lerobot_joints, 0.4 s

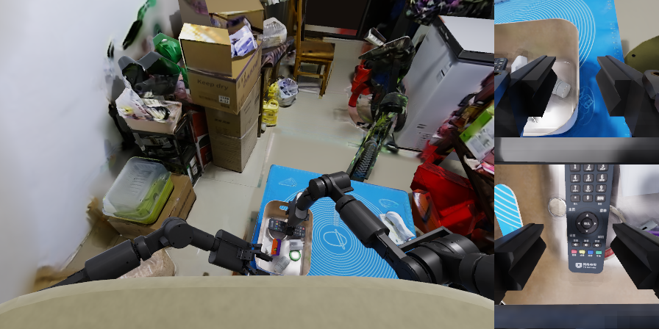R joints -61 95 70 -46 8 64 120, 552 -162 89, 18 10 -98, -96 23 -16, 58. L joints -100 -93 145 -74 -50 51 71, 356 -61 168, -11 -77 -63, -97 22 -11, 36. Torso joints 62. Base. Camera 121 0 969, 64 0 -77, 0 -100 0
{"right_j1.pos": -60.6, "right_j2.pos": 94.6, "right_j3.pos": 69.9, "right_j4.pos": -46.3, "right_j5.pos": 8.3, "right_j6.pos": 63.9, "right_j7.pos": 120.2, "right_grip.pos": 75, "left_j1.pos": -99.5, "left_j2.pos": -93.4, "left_j3.pos": 145.2, "left_j4.pos": -74.4, "left_j5.pos": -49.8, "left_j6.pos": 50.5, "left_j7.pos": 70.6, "left_grip.pos": 47, "t1.pos": 62.1, "forward.pos": 0.0, "left.pos": 0.0, "turn_left.pos": 0.0}

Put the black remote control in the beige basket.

{"right_j1.pos": -61.8, "right_j2.pos": 93.0, "right_j3.pos": 68.3, "right_j4.pos": -59.5, "right_j5.pos": 9.6, "right_j6.pos": 74.9, "right_j7.pos": 122.8, "right_grip.pos": 76, "left_j1.pos": -99.5, "left_j2.pos": -93.4, "left_j3.pos": 145.2, "left_j4.pos": -74.4, "left_j5.pos": -49.8, "left_j6.pos": 50.5, "left_j7.pos": 70.6, "left_grip.pos": 50, "t1.pos": 62.1, "forward.pos": 0.0, "left.pos": 0.0, "turn_left.pos": 0.0}
